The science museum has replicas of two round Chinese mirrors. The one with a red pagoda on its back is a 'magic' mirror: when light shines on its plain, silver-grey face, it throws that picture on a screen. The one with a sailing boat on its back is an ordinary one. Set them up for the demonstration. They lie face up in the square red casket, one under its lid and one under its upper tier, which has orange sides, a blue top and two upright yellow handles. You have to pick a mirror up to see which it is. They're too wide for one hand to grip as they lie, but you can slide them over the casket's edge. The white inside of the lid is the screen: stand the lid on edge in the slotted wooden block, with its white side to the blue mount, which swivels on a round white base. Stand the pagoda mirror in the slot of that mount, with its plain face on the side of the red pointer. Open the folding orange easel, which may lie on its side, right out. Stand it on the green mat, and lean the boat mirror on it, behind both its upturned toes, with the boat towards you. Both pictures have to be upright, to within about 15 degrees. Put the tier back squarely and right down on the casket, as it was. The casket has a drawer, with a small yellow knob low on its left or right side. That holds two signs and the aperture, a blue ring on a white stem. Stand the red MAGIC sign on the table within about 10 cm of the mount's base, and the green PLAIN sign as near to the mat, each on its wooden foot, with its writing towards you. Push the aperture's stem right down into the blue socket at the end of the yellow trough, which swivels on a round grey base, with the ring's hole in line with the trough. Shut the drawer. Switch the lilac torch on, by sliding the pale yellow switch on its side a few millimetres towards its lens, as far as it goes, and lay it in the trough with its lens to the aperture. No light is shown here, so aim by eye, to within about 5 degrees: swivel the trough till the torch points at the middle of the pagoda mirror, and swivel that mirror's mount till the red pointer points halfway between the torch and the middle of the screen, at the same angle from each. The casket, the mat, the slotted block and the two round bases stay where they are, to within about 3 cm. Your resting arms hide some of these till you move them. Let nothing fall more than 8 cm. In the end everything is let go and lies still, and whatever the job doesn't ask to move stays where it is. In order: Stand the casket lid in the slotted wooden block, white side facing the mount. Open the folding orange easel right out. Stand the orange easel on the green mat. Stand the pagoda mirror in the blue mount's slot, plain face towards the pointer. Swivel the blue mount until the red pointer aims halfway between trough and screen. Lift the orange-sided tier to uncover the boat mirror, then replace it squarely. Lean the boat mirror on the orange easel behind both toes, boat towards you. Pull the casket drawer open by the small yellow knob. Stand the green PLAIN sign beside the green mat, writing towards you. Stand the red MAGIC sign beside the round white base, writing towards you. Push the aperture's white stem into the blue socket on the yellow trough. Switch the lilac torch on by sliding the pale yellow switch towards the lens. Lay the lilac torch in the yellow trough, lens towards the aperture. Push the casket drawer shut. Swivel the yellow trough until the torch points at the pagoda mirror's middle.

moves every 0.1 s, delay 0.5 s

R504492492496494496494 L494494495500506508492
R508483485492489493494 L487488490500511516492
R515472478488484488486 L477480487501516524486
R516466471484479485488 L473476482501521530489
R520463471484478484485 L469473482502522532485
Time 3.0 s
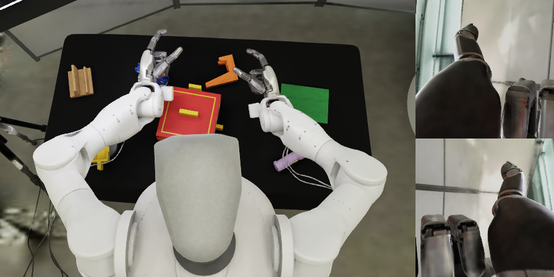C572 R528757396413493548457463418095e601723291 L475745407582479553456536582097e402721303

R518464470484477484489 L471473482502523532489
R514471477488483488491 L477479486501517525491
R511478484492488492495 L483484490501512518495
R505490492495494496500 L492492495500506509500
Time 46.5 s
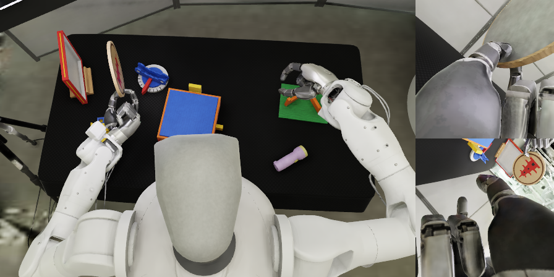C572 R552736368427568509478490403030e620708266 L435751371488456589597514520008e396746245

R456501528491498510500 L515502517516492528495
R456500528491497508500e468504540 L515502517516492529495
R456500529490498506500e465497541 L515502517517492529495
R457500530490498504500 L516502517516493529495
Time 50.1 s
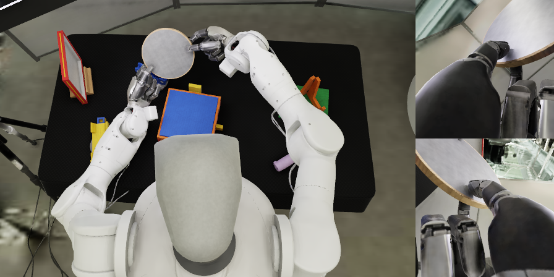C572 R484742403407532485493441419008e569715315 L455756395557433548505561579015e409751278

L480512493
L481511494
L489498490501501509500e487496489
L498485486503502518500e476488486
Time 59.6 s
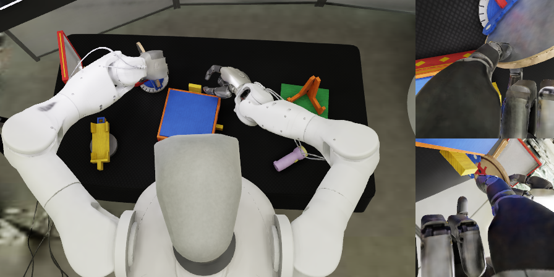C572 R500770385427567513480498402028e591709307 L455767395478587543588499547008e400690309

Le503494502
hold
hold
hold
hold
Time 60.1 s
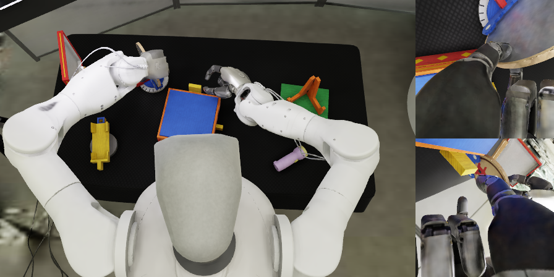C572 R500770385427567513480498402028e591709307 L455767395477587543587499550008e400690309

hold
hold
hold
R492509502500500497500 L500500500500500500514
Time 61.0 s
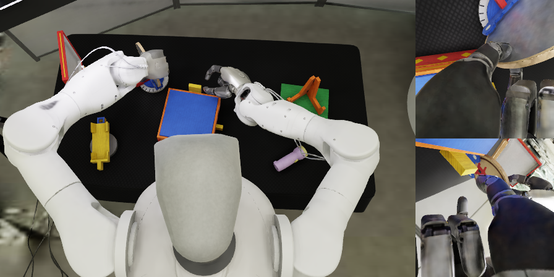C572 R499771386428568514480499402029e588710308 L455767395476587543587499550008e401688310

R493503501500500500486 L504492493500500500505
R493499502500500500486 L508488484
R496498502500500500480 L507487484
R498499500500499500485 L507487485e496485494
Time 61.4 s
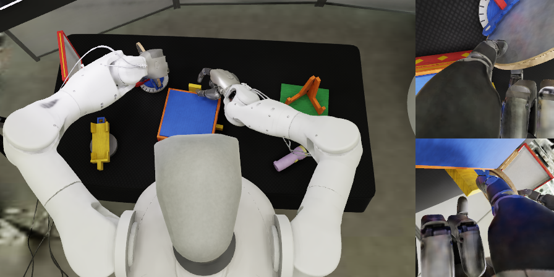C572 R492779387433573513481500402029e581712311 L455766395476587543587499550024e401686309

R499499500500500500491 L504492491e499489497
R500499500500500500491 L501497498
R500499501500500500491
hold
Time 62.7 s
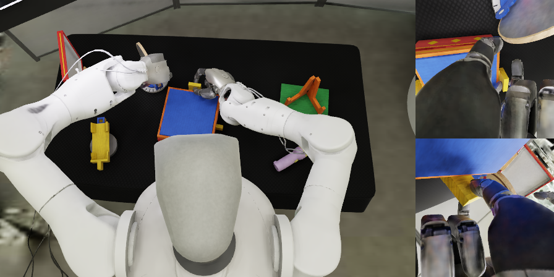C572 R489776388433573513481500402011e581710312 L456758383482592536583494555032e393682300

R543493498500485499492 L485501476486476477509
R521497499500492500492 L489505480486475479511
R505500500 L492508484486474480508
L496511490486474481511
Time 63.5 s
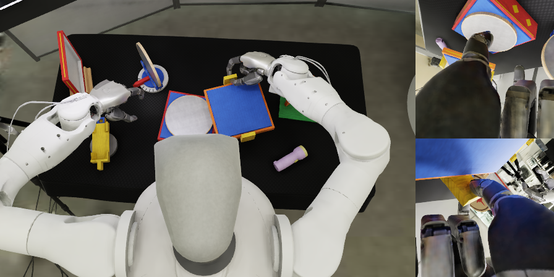C572 R519764387434574485522500403011e594702306 L443757356539592505515488598060e374692268

L518525511480474487500
L525528515479475489500
L529530518478475490500
L533532518479479492500
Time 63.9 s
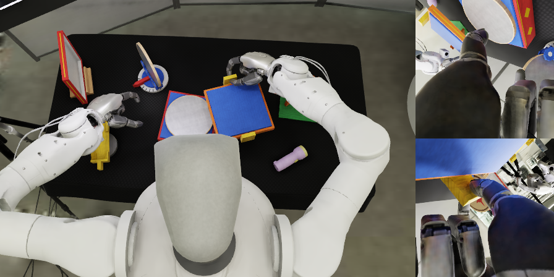C572 R519764387434574485522500403011e593702306 L444763355560580506473513595074e375693269

L535534517481483494500
L525527508490492497500
L515519499
L506509499e508497509
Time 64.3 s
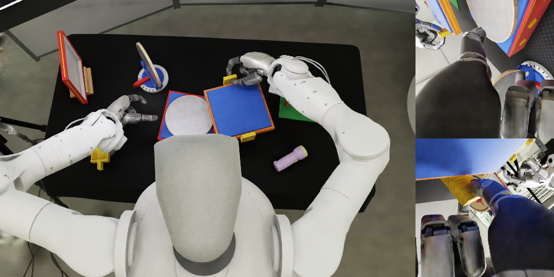C572 R519764387434574485522500403011e593702306 L454775362572569509445548568077e381695285

L502502500e505493506
L501498502
hold
hold
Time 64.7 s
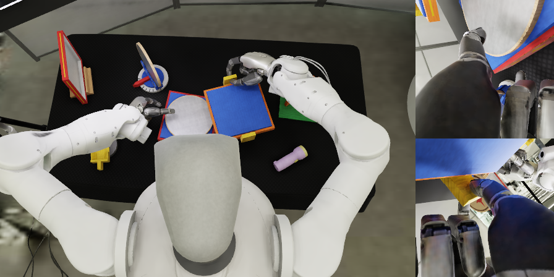C572 R519764387434574485522500403011e593702306 L464787366574567509439561550077e390699299

L502508500
L504516500
L503514499
L501508499
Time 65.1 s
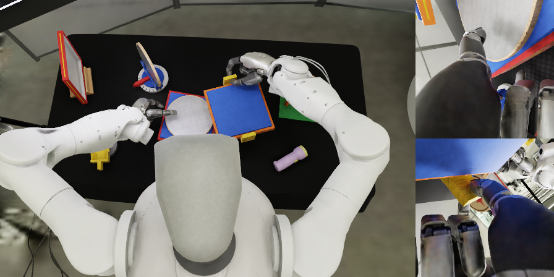C572 R519764387434574485522500403011e593702306 L464787366574567508439561550077e392699301

L492504502e501495502
L484503503e498492499
L480502504
L479502503
L478502503
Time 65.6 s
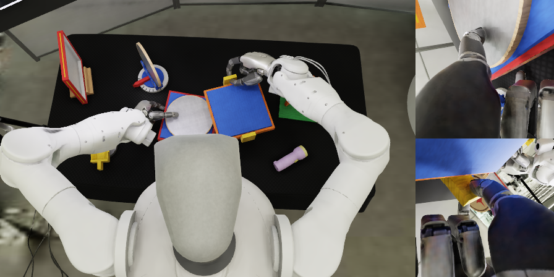C572 R519764387434574485522500403011e593702306 L466792366574566509439561551078e393700302

L478502504
L479502504
L479502503
L485496499498495495495
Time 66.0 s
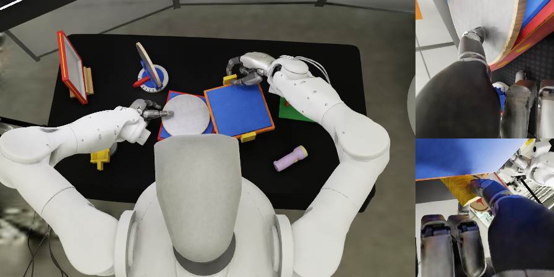C572 R519764387434574485522500403011e593702306 L459792367575566508440561551079e392699301

L493489497497492490495
L497491494494488484490e490501487
L500495491492485479491
L503497490491485478488
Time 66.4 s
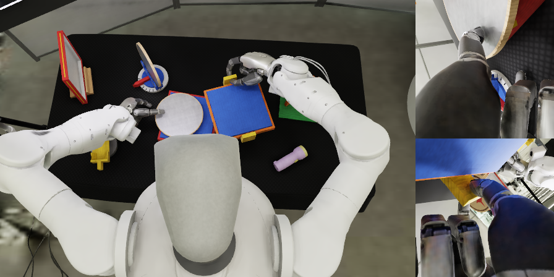C572 R519764387434574485522500403011e593702306 L450793369574566509439561550079e389698298

L504497491491485478491
L505497492492484478488
L506497492491484478492
L506498493491485478488
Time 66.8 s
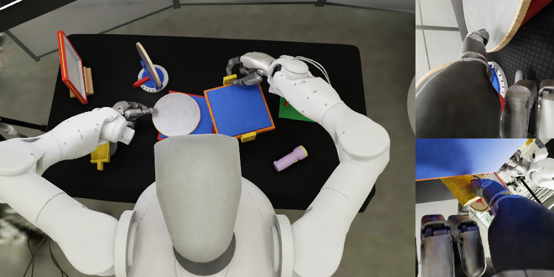C572 R519764387434574485522500403011e593702306 L449789366586548518449578535066e385699292

L505498494492485478491
L504499495493488483493
L503500497495491488500
L501500499498496494500
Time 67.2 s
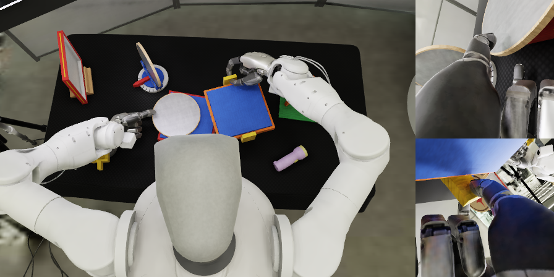C572 R519764387434574485522500403011e593702306 L452788363591520535473595513046e382703287

hold
hold
hold
hold
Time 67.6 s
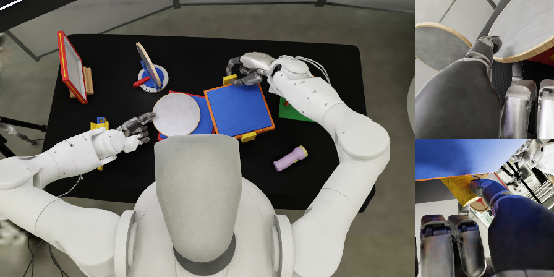C572 R519764387434574485522500403011e593702306 L454787361586501551499600501032e381706285

L505500500
L509500501
L506501504500500500480
L502502507500500500480
L500501504500500500485
L500500501500500500491
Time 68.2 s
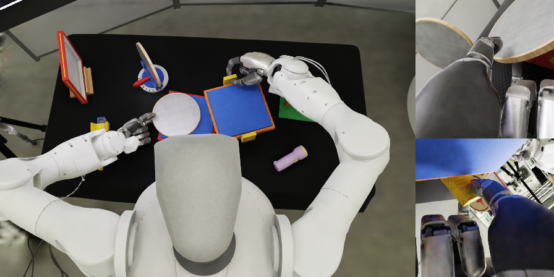C572 R519764387434574485522500403011e593702306 L454787361586500551500600501032e382707285

L500500500499500500495
L500500500499500500495
L500500500500500500495
hold
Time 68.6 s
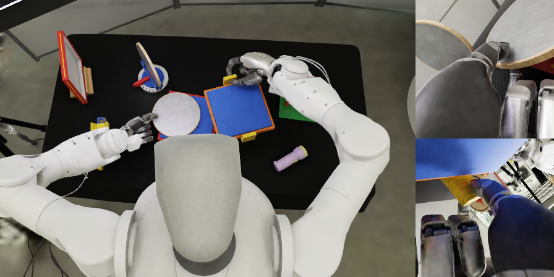C572 R519764387434574485522500403011e593702306 L456788363586500551500600501008e383708287

hold
hold
hold
L495492501
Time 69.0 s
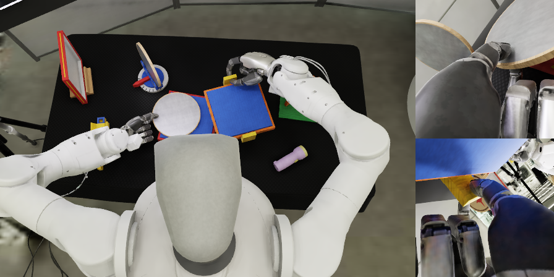C572 R519764387434574485522500403011e593702306 L456788363586500551500600500008e382707286

L491484502
L483477496501499497495
L478472489501499495495
R492501501500504500492 L472469487500498492495
R484503501500508500492 L469466487501497488495
R479504501500510500492 L467466496502494485495
R476504501500512500492 L467467504501492482495
R472504500500513500492 L468469515501490481495
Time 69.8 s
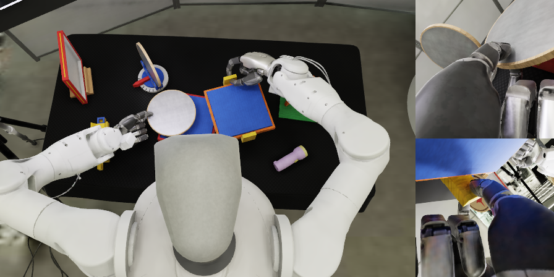C572 R519764387434574485522500403011e593702306 L450778360585496552504600501008e378703279

R469505500500514500492 L469471525502488481495
R467505500500513501492 L471475529502487481495
R466504499499512501492 L473479531502486482495
R472506499499510501492 L478484522502488486495
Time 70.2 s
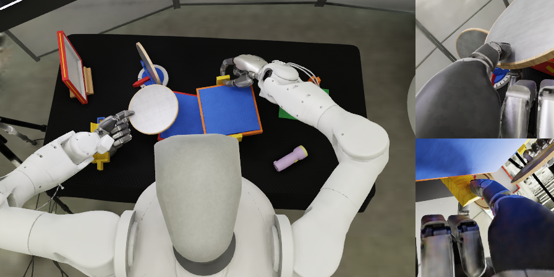C572 R511766387433574495507500400011e592703307 L436763358578476558526596504008e374698268

R477507500500508501492 L480488512502489489495
R484510500500506501492 L489494505501494494495
R489511500500504501492 L498499501
R495507500
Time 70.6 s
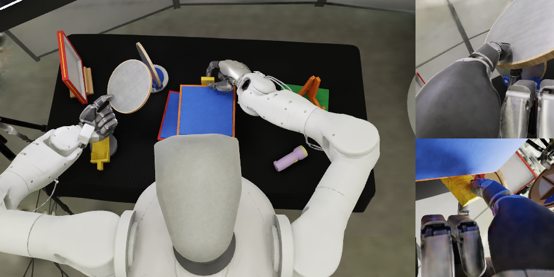C572 R499768387433574508489500401011e588705309 L424753368558457569548587514008e374698267

R498501500
hold
hold
R501506500
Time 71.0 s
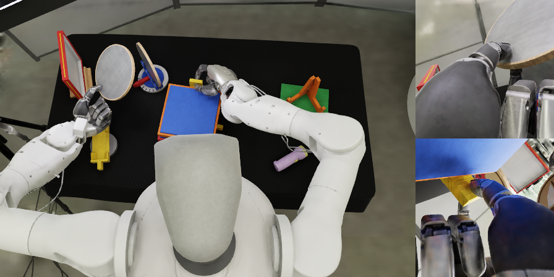C572 R490772387433572515477499403011e582708312 L418749373543449574557579522008e374698268

R501511501
R500512500
R500511500
R500509500
R500508500
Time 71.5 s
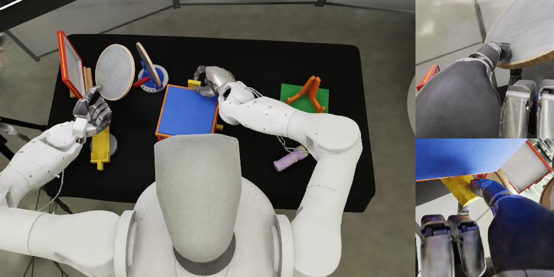C572 R489773387433572515477499403011e580710312 L418749373543449574557579522008e374698268

R500507500
R499506500
R499503500
hold
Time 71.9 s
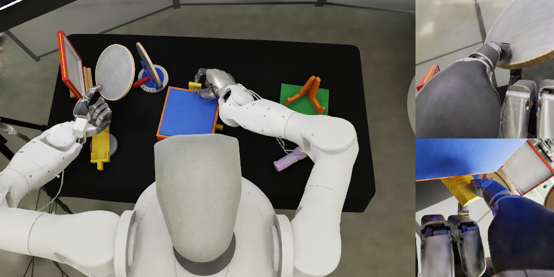C572 R490778387433573515477499403011e579712312 L418749373543448574557579522008e374698268

hold
hold
R500500499501500499514 L514498500498497496495
R501500499501500500507 L529496500496493493495
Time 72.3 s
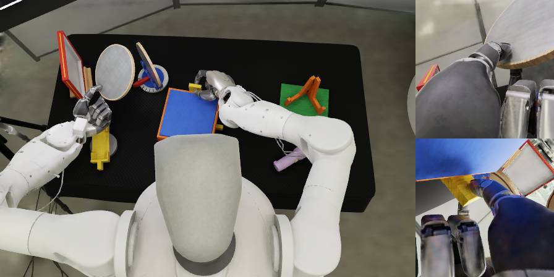C572 R489780387433572515477499403011e578713312 L418749373543448574557579522008e374699268

R502501499500500500513 L546494500494490488495
R503501499500500500509 L558491500493489484495
R503500499500500500513 L562490498494490483495
R503500499500500500510 L561489498495491482495
R509493498500500500505 L562488498496494479495
R515485497 L562487497497496478495
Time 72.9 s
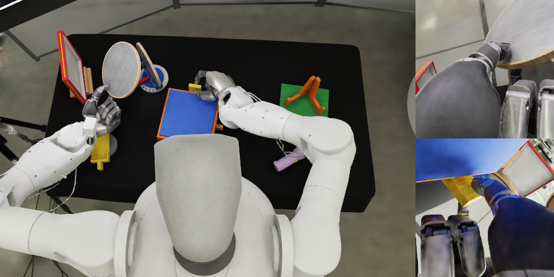C572 R490780387433572516477500403018e579714312 L429747374529448581563573525008e376700272

R517482497 L562486496498498476495
R515483497 L562484495499500474495
R517481499 L560483494499503472495
R519478500 L559482493500506470495
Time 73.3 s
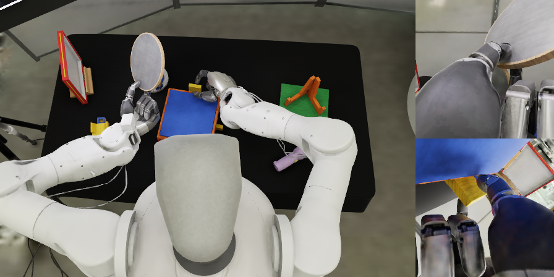C572 R492780386433572515477499403030e581712311 L456742374502450586579554530008e383706286

R519475500493502509500 L555481492500510468495e533537507
R518473500486503519500 L551481491499514467495e530539497
R516476500482504525500 L541483491498516468495
R514479500480505528500 L535483490498518469495
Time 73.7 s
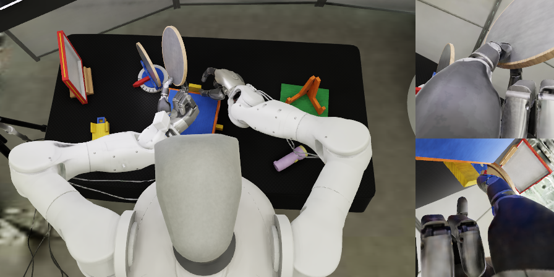C572 R498772385433573515477499403031e588708308 L482735373482454587593520529008e397718300

R514480499480504528500 L527485491496520471495
R514479499479504528500 L522486491495522472495
R514479500479505528500 L514490492497517478495
R513480500479504528500 L509493494497512485495e507521482
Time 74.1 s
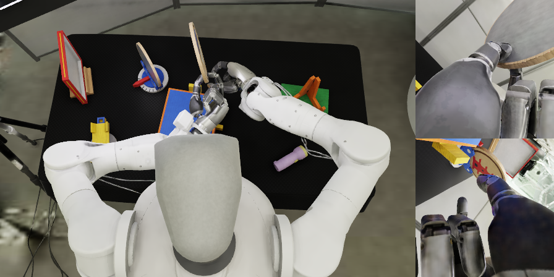C572 R505761385417556505477474406031e596707303 L503726370479465591595472511008e409731302

R513481499479504528500 L504496497498507493495e506520482
R513481499479504528500 L501501499
R513481499479504528500
R513481499479504527500
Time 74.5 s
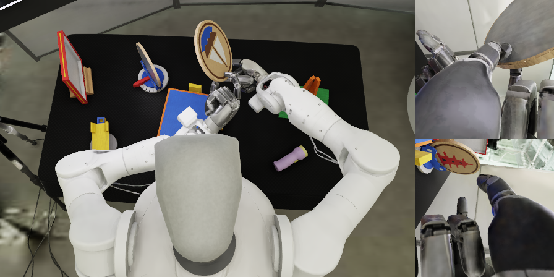C572 R511751385401515499491438422031e601711298 L513720366494475597576436488008e414740297

R513481498479504527500 Le505510490
R512481498479504528500 Le506512488
R512481498479504528500 L501502499
R512481498479503528500
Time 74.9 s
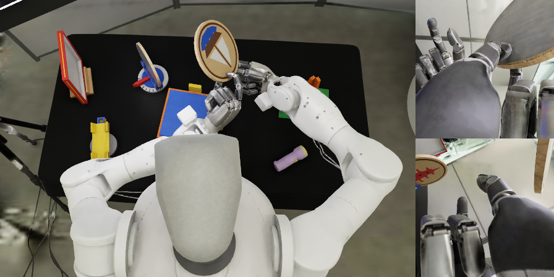C572 R516742385404472507520417447031e603715294 L514720366499477597571431484008e415745293

R509486499483502521500
R506490499488502514500
R503495499494501507500 Le505507493
Le504506494
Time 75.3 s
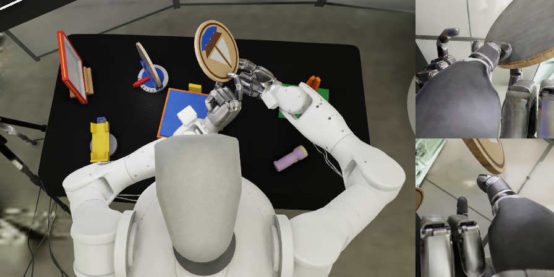C572 R522732385425440528554420473031e605719289 L514720366499477597571431484008e416747291

hold
hold
hold
hold
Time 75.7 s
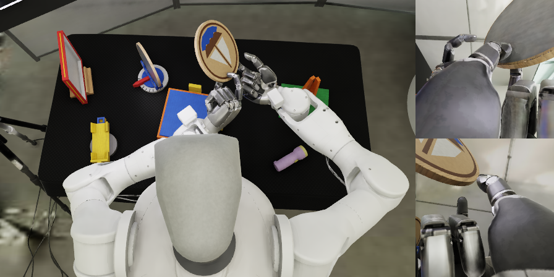C572 R525727385442431542571431485031e607720286 L514719366499476597571431484008e417748291

hold
hold
hold
R490493496498500501500
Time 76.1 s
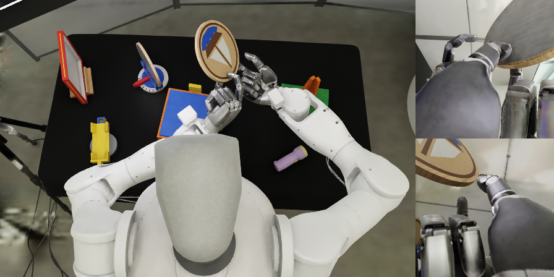C572 R525727385442431542571431485031e607720286 L514720366499477597571431484008e417749290

R481487493497500501500
R485487496
R491491498
R495496502500500500478
R499499507499500500478
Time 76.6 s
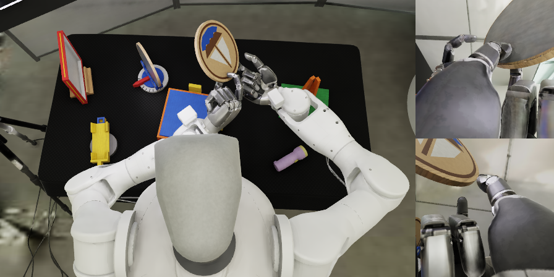C572 R523726384442431543571431487031e607720286 L514720366499476597571431484008e417749289

R500500505500500500483
R500500501500500500491
R500500500500500500494
R500500500500500500495
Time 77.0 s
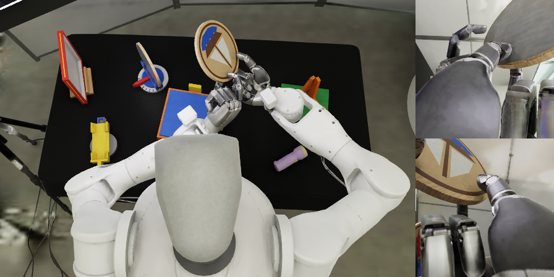C572 R519723383442432544571431487020e607719287 L514720366499476597571431484008e417749289

R500500500500500500495
hold
hold
hold
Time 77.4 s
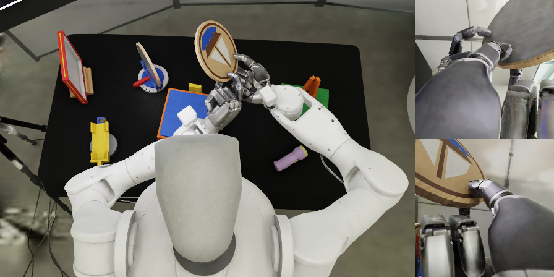C572 R519722384442432544571431488008e606719287 L514720366499477597571431484008e417749289

hold
L500499500500500500514
L499499499500500500506
L498499498500500500512
L497500498500499500509
L497500499500499500515e501505493
L497500499500500500512e501505492
L502506490499500500505
L507512483
R507501505505503493495 L508514482
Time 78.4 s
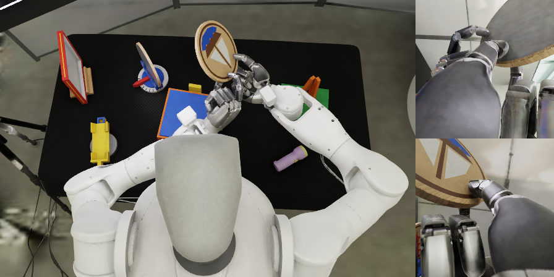C572 R519723384442432544571431488008e606719287 L513719365498476597570431484018e417749288

R515502510509505485495 L507512483
R524503513514506477495 L493510490504500505500
R529505514519506470495 L480508497509499510500e478495489
R530507513519501468495 L472509500512498515500e471490488
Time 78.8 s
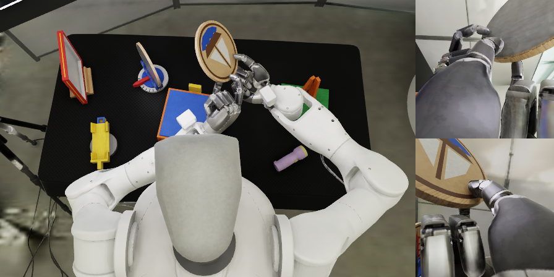C572 R519723384442432544571431488008e607719287 L514721361498476597570431484029e417751286

R530509511518496468495 L468511499513498517500
R530511508517492468495 L465510500515497519500
R529512505516488468495 L463510501517497521500
R528512503514485469495 L464509502517497521500
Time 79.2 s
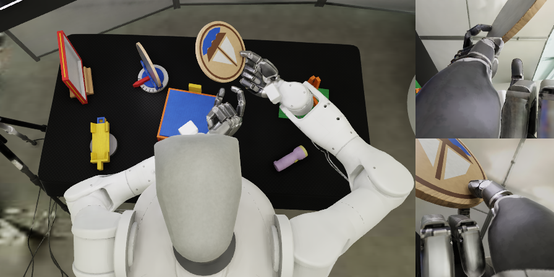C572 R527725389424446536543416466008e608715287 L512725356500469595575437480029e413750282

R527513502512483469495 L466507503517496521500
R528514502511480469495 L468506504517496521500
R528515501509479470495 L469505505517496520500
R527515500507479470495e480480525 L470504506517496520500
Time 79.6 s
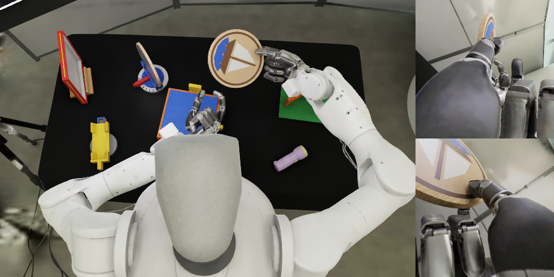C572 R540730392402483514506417445008e609708289 L497728355508449586590467472029e399742278

R528515501506478470495e476479526 L470503506517496521500
R530514502505479469495 L471502506517495521500
R530516502504480469495 L471502507517495520500
R533516504503482468495 L471502507517495520500
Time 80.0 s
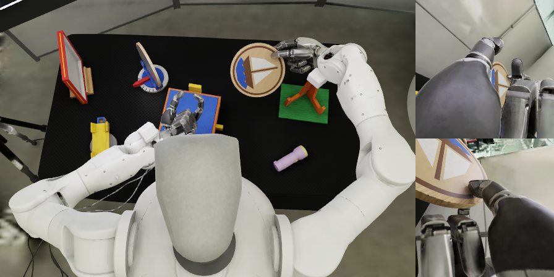C572 R553738393406530486488430430008e604702297 L484731356523434571596504473029e387731276

R534516506503484466495 L471502507517495521500
R533517506504488469495 L469503507516495521500
R532519506505492472495 L468503507516495521500
R517519500503496485495 L470503506515495519500
